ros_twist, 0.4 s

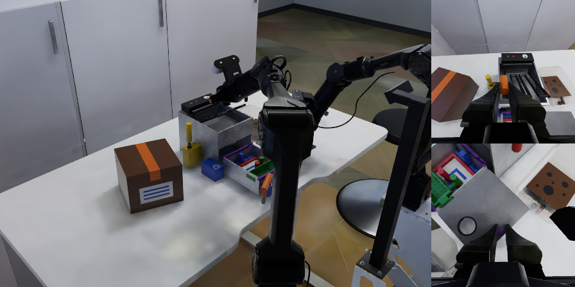R 329 -201 78, 33 32 -89, 69 -72 0, 14. L 437 38 235, 79 -2 -61, -3 -100 0, 14. Camera -366 801 762, 63 -58 -52, -68 -73 0

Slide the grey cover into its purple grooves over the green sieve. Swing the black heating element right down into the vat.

right_twist: {linear: {x: -0.001, y: 0.002, z: 0.000}, angular: {x: 0.00, y: 0.00, z: 0.00}}
right_gripper: {position: 0.000}
left_twist: {linear: {x: -0.044, y: 0.001, z: -0.111}, angular: {x: 0.01, y: 0.26, z: 0.01}}
left_gripper: {position: 0.009}
